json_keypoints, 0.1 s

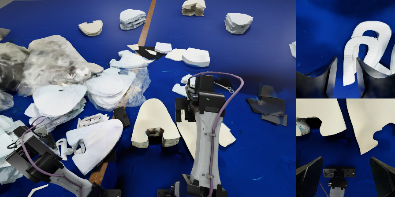R 273 -233 313, 45 -1 -89, 0 -100 0, 87. L 235 525 28, 30 19 -94, 52 -86 -1, 34. Camera -49 -56 873, 62 1 -78, 0 -100 -1
{"right": {"points": [219.2, -232.2, 419.9, 273.6, -179.3, 312.6, 273.3, -286.3, 313.0]}, "left": {"points": [199.5, 502.7, 139.9, 249.3, 501.8, 27.4, 221.2, 548.2, 27.7]}}

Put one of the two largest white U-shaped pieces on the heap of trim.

{"right": {"points": [219.1, -232.1, 420.0, 273.5, -179.2, 312.7, 273.2, -286.2, 313.1]}, "left": {"points": [196.7, 503.5, 128.6, 244.1, 498.4, 15.1, 215.8, 545.0, 14.4]}}
